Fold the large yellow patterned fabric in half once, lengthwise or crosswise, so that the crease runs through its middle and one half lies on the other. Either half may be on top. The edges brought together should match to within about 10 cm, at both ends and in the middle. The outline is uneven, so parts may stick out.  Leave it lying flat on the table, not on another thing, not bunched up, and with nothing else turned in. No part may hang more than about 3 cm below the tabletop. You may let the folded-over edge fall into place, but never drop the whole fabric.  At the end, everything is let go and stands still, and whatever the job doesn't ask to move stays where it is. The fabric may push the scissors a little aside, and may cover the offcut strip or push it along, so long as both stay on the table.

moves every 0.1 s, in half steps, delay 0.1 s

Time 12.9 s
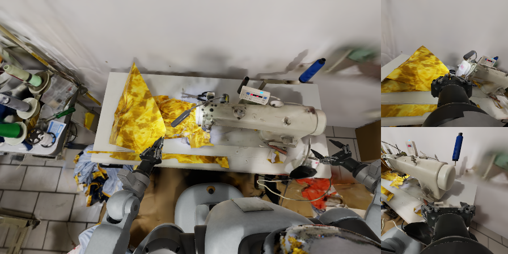C572 R647722302465559573590501543102e631690170 L472706305534535587591463479009e423648156

L549618483
L541620484
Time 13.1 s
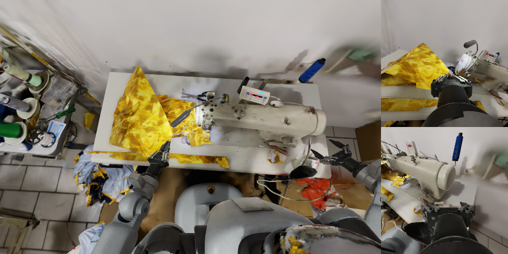C572 R647722302465559573590501543102e631690170 L478717303535535587590463479009e421652159

L528616486
L522610487
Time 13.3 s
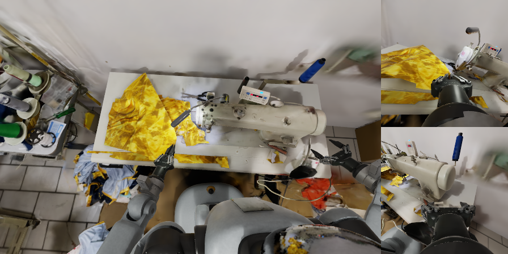C572 R647722302465559573590501543102e631690170 L481729302535535587590463479009e421658162

L515590492
L513574492
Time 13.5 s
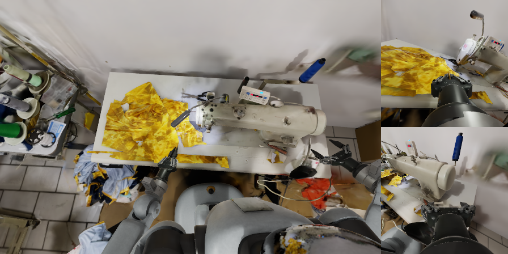C572 R647722302465559573590501543102e631690170 L483738301535536587590463479009e423664163

L508548497
L507532497
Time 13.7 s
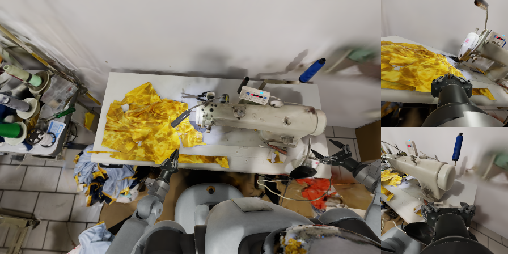C572 R647722302465559573590501543102e631690170 L484744300534536587590463480009e425667163

L504512501
hold
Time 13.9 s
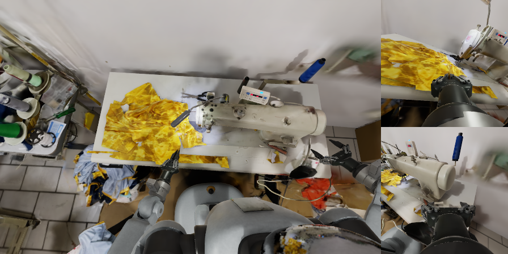C572 R647722302465559573590501543102e631690170 L484745300534536587591463480009e425668163

hold
hold
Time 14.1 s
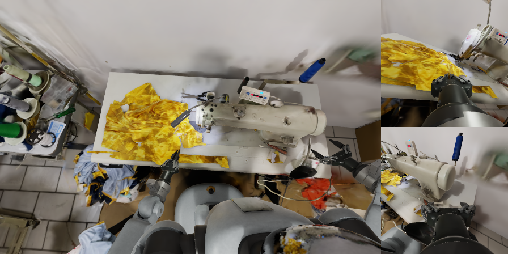C572 R647722302465559573590501543102e631690170 L484745300534536587590463480009e425669163

L502498500500500500527
L502498500500500500527
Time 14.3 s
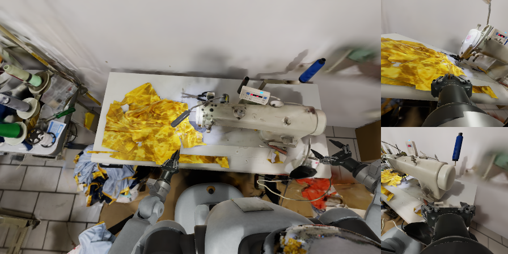C572 R647722302465559573590501543102e631690170 L484745300534536587590463480012e425669163

L500498500500500500523
L500498500500500500507
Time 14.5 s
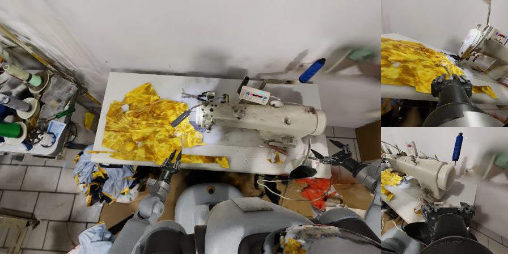C572 R647722302465559573590501543102e631690170 L484745300534536587590463480034e425669163

hold
hold
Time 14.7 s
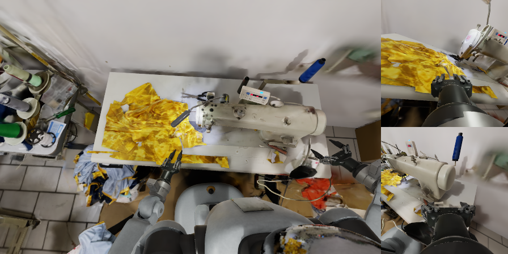C572 R647722302465559573590501543102e631690170 L484745300535536587590462479035e425669163

hold
hold
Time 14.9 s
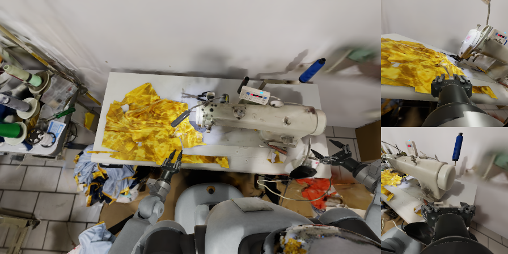C572 R647722302465559573590501543102e631690170 L484745300535536587590462479035e425669163

L497488495
L493476493
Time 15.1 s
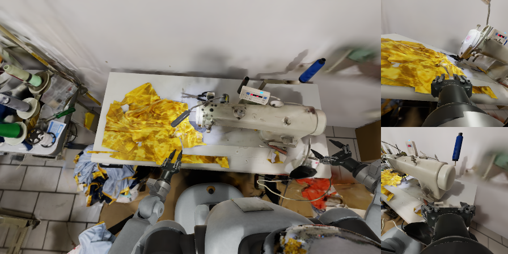C572 R647722302465559573590501543102e631690170 L484744300534536587590462480035e425668163

L480442487
L468416481
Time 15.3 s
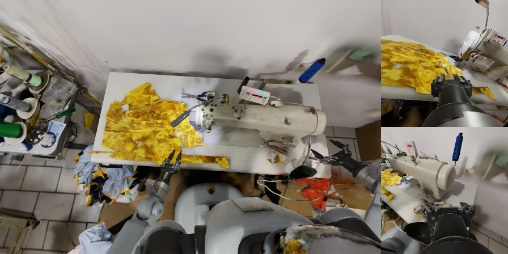C572 R647722302465559573590501543102e631690170 L482740299534536587591462481035e424662161

L454404481
L442406481
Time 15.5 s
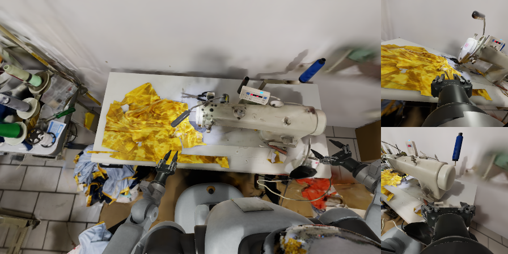C572 R647722302465559573590501543102e631690170 L477730297534536587590462480035e422653159

L443424486
L455438489
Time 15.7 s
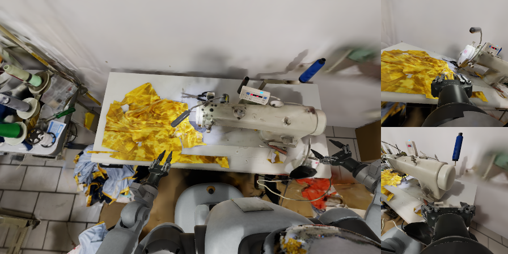C572 R647722302465559573590501543102e631690170 L471722295534536587590462480035e422644156

L471460492
L481474495
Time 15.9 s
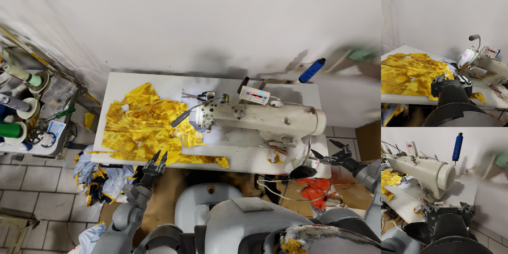C572 R647722302465559573590501543102e631690170 L467718294534536587591463480035e423640154

L492490497e516500486
L498498500e512508490
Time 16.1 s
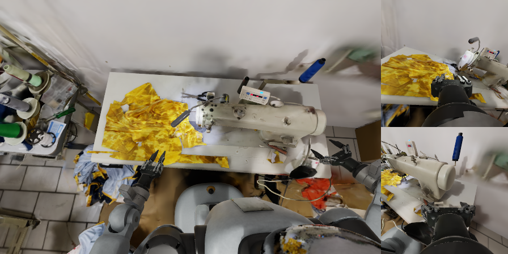C572 R647722302465559573590501543102e631690170 L466717294534536587591463480035e425639152

L500498502
hold
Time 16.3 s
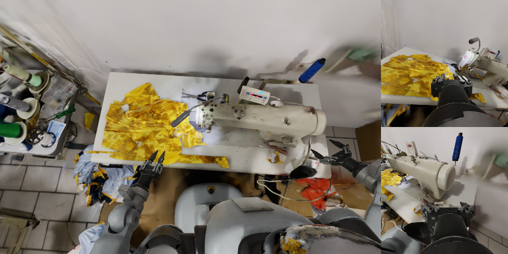C572 R647722302465559573590501543102e631690170 L466717294534536587591463480035e425639152

hold
hold
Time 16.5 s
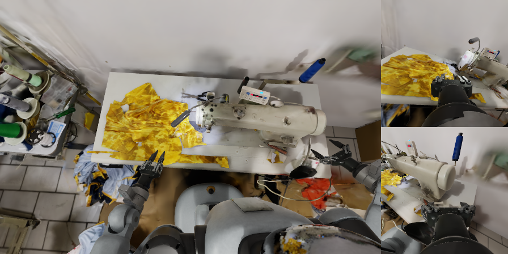C572 R647722302465559573590501543102e631690170 L466716294534536587590463480035e425640152

hold
hold
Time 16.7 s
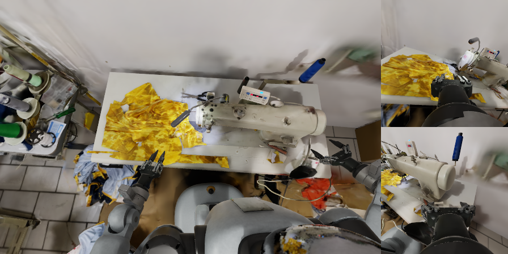C572 R647722302465559573590501543102e631690170 L466716294534536587590463480035e425640152

hold
hold
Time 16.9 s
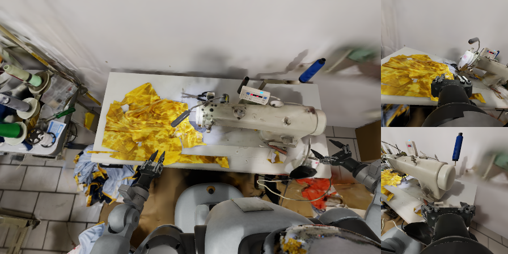C572 R647722302465559573590501543102e631690170 L466716294535536587590463480035e425640152

hold
hold
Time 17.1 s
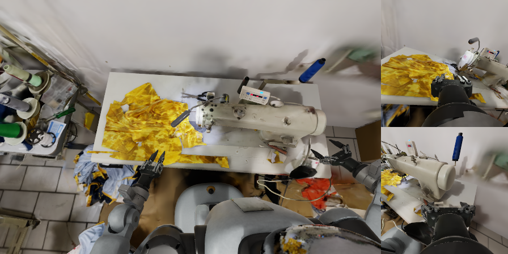C572 R647722302465559573590501543102e631690170 L466716294535536587590463480035e425640152

hold
hold
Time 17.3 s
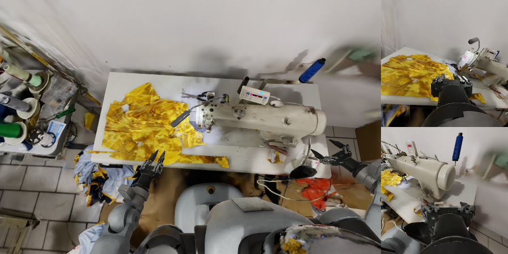C572 R647722302465559573590501543102e631690170 L466716294535536587590463480035e425640152

hold
hold
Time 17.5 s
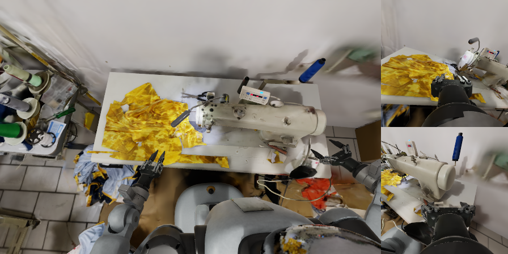C572 R647722302465559573590501543102e631690170 L466716294535536587590463480035e425640152

done
